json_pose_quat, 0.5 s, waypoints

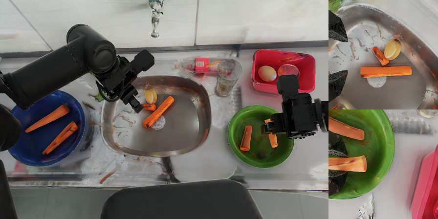R 318 -346 174, 10 -10 -99, -4 -99 10, 25. L 453 141 181, 7 -1 -100, -75 -65 -5, 55. Camera 134 -6 958, 34 3 -94, -5 -100 -5
{"right": {"position": [0.318, -0.346, 0.174], "rotation": [0.049, 0.997, -0.018, 0.051], "gripper": 0.025}, "left": {"position": [0.453, 0.141, 0.181], "rotation": [0.012, -0.909, 0.416, -0.034], "gripper": 0.055}}

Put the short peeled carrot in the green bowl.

{"right": {"position": [0.314, -0.351, 0.137], "rotation": [0.050, 0.997, -0.022, 0.047], "gripper": 0.038}, "left": {"position": [0.441, 0.104, 0.143], "rotation": [0.018, -0.914, 0.404, -0.041]}}
